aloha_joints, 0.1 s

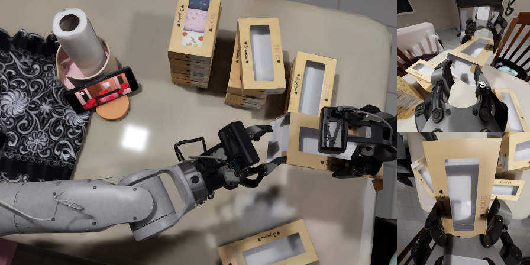R joints 59 -86 -97 -95 -16 -45 -36, 417 -201 244, -5 43 -90, 100 8 -2, 108. L joints 44 -54 -15 -118 49 23 -8, 388 -87 262, 62 -78 -11, -79 -62 -4, 45. Camera 227 14 884, 24 5 -97, 22 -98 0
[0.768, -0.935, -0.257, -2.067, 0.852, 0.403, -0.145, 0.38, 1.036, -1.502, -1.698, -1.659, -0.287, -0.780, -0.635, 0.89]

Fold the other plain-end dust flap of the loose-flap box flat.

[0.769, -0.912, -0.262, -2.080, 0.845, 0.396, -0.138, 0.37, 1.036, -1.502, -1.698, -1.659, -0.287, -0.780, -0.635, 0.85]
